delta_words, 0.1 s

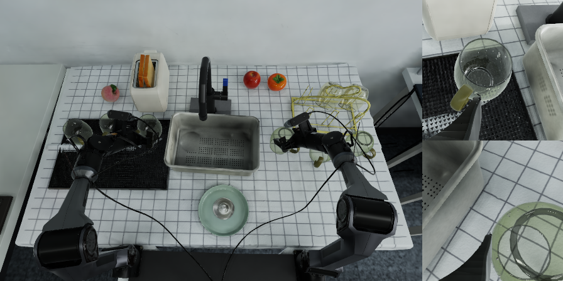R 259 838 408, -38 78 50, 86 10 50, 85. L -255 765 390, 34 74 58, 94 -20 -28, 99. Camera 937, -2 91 42, 100 2 0

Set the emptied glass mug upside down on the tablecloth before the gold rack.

R left 1 down 6 away 13 tipaway 4 ccw 3 tipright 3 close 40 L left 17 down 19 away 14 tipaway 2 cw 1 tipleft 6 open 1
